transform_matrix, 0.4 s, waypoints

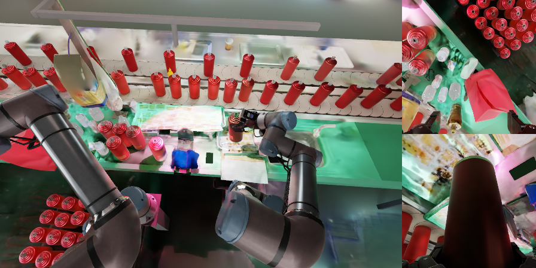R 430 -153 259, 45 57 -69, -78 62 1, 84. L 159 670 519, 30 36 -88, -76 64 0, 88. Camera -171 6 1061, 54 2 -84, 6 -100 1
right matrix: -0.431 -0.782 0.450 0.430 -0.535 0.623 0.570 -0.153 -0.727 0.005 -0.687 0.259; gripper: 0.084
left matrix: -0.571 -0.764 0.300 0.159 -0.675 0.645 0.358 0.670 -0.467 0.002 -0.884 0.519; gripper: 0.088

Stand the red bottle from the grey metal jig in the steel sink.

right matrix: -0.346 -0.816 0.463 0.462 -0.479 0.578 0.660 -0.358 -0.807 0.007 -0.591 0.260; gripper: 0.044
left matrix: -0.570 -0.765 0.299 0.159 -0.676 0.644 0.358 0.670 -0.467 0.002 -0.884 0.519
